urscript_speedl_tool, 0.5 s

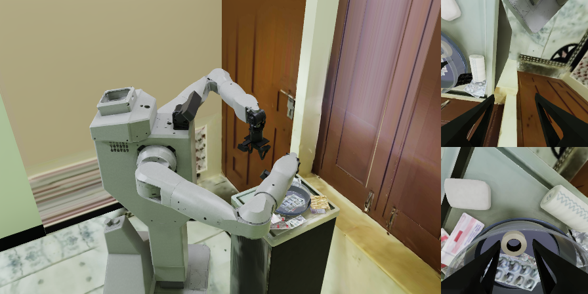R 260 1280 1474, -18 98 10, 42 -1 91, 58. L 173 1182 1665, 5 100 3, -66 1 75, 73. Base. Head -6 47. Camera 1309, 0 56 83, 100 0 0

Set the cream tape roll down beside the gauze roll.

speedl(in_tool([-0.001, -0.004, 0.011, 0.01, 0.01, 0.01]), a=5) # right
rq_move(136) # right
speedl(in_tool([0.000, 0.000, 0.000, 0.00, 0.00, 0.00]), a=5) # left
rq_move(51) # left
set_base([0.000, 0.000, 0.000])
set_head([0.00, 0.00])
